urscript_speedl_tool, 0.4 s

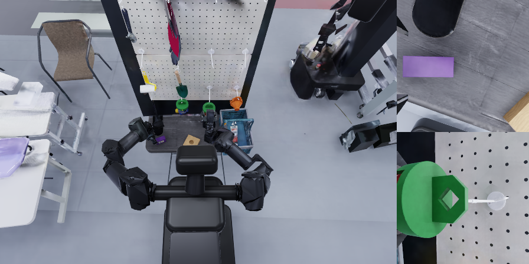R 60 1170 745, 1 35 94, 100 1 -1, 62. L -320 1404 675, 19 98 8, 38 0 -92, 70. Camera 1480, 0 89 46, 100 0 0

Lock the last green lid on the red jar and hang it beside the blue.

speedl(in_tool([0.020, 0.001, 0.040, 0.00, 0.00, 0.00]), a=5) # right
rq_move(203) # right
speedl(in_tool([0.000, 0.000, 0.000, 0.00, 0.00, 0.00]), a=5) # left
rq_move(87) # left
